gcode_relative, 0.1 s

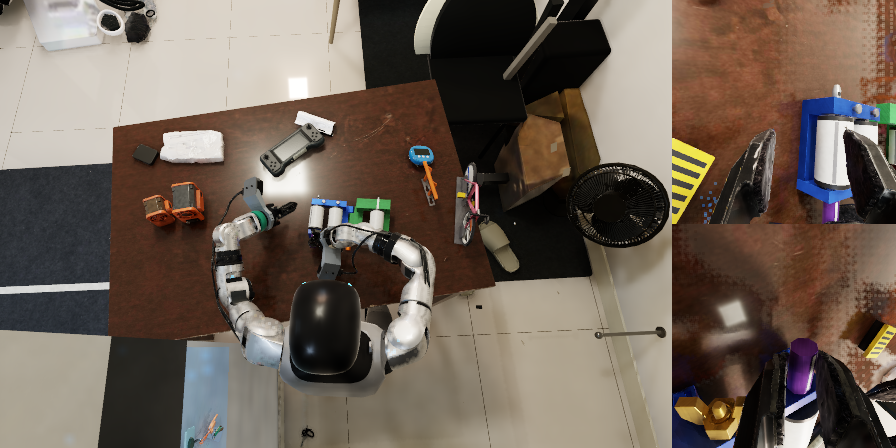R 279 66 46, 10 53 -84, 8 84 54, 17. L 375 143 81, 56 -56 -61, -8 -77 63, 49. Camera 1 -12 1078, 31 2 -95, 1 -100 -1

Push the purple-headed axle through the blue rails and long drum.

T1 G91 G1 X1.1 Y-0.5 Z-0.3 A-0.5 B-0.4 C-0.1 S30.2
T2 G91 G1 X0.0 Y0.0 Z0.0 A0.0 B0.0 C0.0 S49.2
